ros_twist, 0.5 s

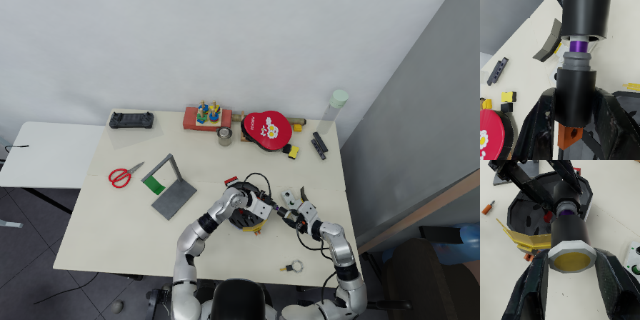R 328 -148 193, 45 72 -53, 79 -59 -13, 36. L 373 -81 181, 16 -75 -64, -75 33 -57, 28. Camera 46 19 1061, 49 2 -87, 7 -100 2

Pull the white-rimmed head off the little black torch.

right_twist: {linear: {x: -0.016, y: -0.026, z: 0.005}, angular: {x: 0.00, y: 0.00, z: 0.00}}
right_gripper: {position: 0.024}
left_twist: {linear: {x: 0.002, y: 0.002, z: -0.001}, angular: {x: 0.00, y: 0.01, z: 0.00}}
left_gripper: {position: 0.014}
